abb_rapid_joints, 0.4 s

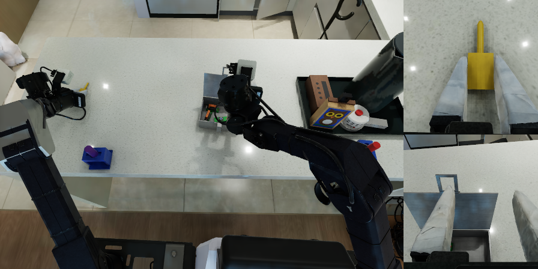R joints 44 133 -98 -12 -49 16, 491 -17 189, 95 -10 -30, -11 -99 1, 51. L joints 29 145 -99 -4 -31 28, 546 534 13, 76 -15 -64, -20 -98 -1, 21. Camera 72 74 691, 43 2 -90, 4 -100 0
T_ROB_R: MoveAbsJ [43.9,132.7,-98.4,-12.2,-49.1,16.4], vmax, fine, tool0;
T_ROB_R: g_MoveTo 50.6;
T_ROB_L: MoveAbsJ [29.3,145.0,-98.8,-3.7,-31.4,27.6], vmax, fine, tool0;
T_ROB_L: g_MoveTo 21.2;

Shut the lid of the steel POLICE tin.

T_ROB_R: MoveAbsJ [45.4,138.2,-104.4,-14.4,-50.9,15.4], vmax, fine, tool0;
T_ROB_R: g_MoveTo 49.8;
T_ROB_L: g_MoveTo 0.0;
